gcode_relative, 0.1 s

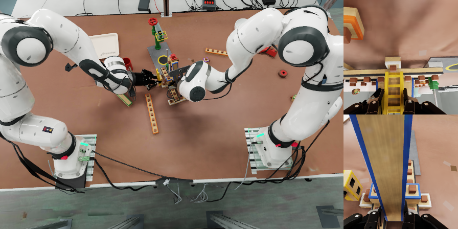R 362 -38 71, 67 21 -71, 30 -95 1, 32. L 372 64 78, 27 -83 -50, 95 30 1, 32. Camera -257 11 1030, 39 -1 -92, -5 -100 -1

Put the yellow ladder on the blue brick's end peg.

T1 G91 G1 X0.0 Y0.0 Z0.0 A0.0 B0.0 C0.0 S0.0
T2 G91 G1 X0.2 Y-0.5 Z-0.2 A0.0 B0.0 C0.0 S0.3
